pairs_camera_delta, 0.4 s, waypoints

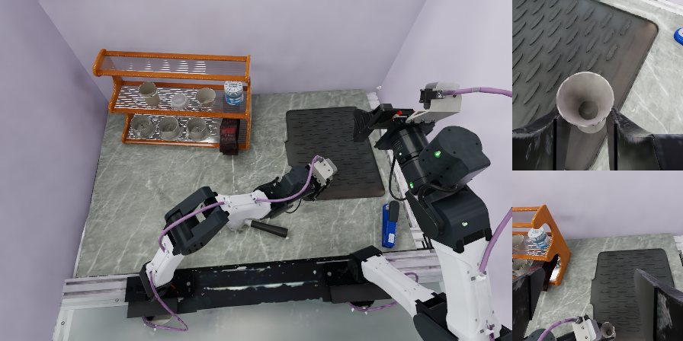R 252 -121 589, -13 -87 48, 98 -3 20, 87. L 223 34 937, 82 -31 49, 52 76 -39, 31. Camera 957, 0 -45 -89

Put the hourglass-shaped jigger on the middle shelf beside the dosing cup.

R: position x=+0 y=+0 z=+0 | L: position x=-159 y=-61 z=-44 rotation rx=+0.4 ry=-6.2 rz=-13.1 grip=-19
